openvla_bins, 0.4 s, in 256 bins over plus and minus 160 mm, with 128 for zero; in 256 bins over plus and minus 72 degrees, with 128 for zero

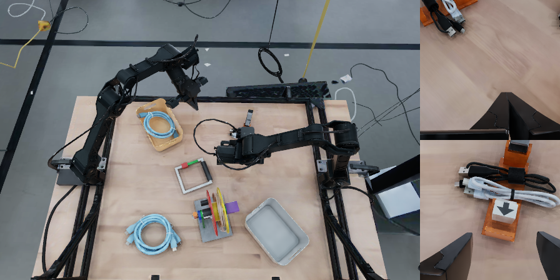R 129 20 1037, 3 -20 98, 100 3 -2, 45. L -56 -127 1062, 44 74 50, -72 63 -30, 0. Camera 1029, 0 -42 -91

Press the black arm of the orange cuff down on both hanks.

126 135 133 131 136 143 148 127 129 128 127 127 128 0
